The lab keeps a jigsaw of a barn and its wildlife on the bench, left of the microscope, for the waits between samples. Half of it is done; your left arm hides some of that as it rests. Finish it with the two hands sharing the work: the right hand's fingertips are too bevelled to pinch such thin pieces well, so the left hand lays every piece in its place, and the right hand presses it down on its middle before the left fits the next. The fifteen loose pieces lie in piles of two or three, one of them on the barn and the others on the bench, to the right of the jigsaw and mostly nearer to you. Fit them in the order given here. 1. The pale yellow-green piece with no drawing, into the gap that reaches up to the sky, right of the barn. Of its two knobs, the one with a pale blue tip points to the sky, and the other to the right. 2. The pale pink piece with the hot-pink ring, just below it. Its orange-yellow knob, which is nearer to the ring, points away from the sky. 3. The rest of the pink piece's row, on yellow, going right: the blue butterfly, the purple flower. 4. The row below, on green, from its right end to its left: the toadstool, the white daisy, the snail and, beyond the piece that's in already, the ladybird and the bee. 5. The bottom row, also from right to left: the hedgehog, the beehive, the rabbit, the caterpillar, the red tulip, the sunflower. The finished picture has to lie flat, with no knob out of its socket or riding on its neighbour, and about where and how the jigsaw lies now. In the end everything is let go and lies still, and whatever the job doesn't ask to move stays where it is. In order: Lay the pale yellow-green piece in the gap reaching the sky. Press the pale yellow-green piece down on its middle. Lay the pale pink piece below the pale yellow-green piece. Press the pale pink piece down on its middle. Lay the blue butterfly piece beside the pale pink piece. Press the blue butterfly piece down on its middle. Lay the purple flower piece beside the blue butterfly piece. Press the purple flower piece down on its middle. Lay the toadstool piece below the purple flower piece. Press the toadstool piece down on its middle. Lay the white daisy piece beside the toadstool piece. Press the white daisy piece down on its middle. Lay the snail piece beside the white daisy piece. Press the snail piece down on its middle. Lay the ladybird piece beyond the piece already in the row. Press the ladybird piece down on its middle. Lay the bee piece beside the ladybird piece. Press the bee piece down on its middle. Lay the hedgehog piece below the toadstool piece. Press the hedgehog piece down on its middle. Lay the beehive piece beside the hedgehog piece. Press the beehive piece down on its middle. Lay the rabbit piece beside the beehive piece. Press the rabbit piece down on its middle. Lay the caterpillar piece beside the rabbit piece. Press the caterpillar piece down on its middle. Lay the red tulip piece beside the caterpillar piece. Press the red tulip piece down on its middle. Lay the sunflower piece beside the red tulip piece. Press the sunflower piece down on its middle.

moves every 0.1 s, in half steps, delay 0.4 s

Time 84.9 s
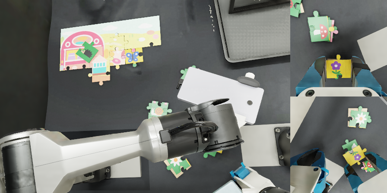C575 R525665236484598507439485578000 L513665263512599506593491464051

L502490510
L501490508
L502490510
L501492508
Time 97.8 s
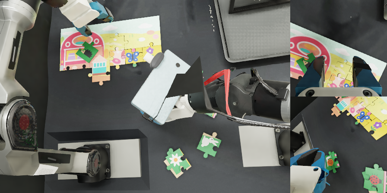C575 R471661279433574510546531583000 L435660340503597522588487546058

L501490508
L501490508
L501490508
L501490508
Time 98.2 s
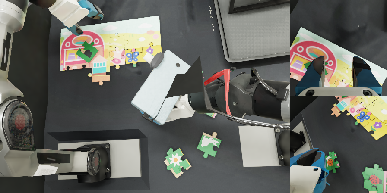C575 R471661279433574510546531583000 L430659341502597525585485550058

L501492508
L501494506
L502496504
hold
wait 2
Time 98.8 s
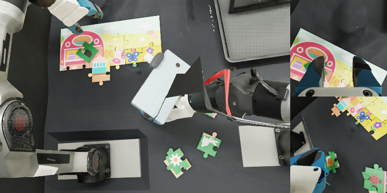C575 R471661279433574510546531583000 L430658342502597526585485550058

hold
R486492514501496498500
R471484528502494494500
R460482563506494487500
R460488592508496478500
R477502621510500469500
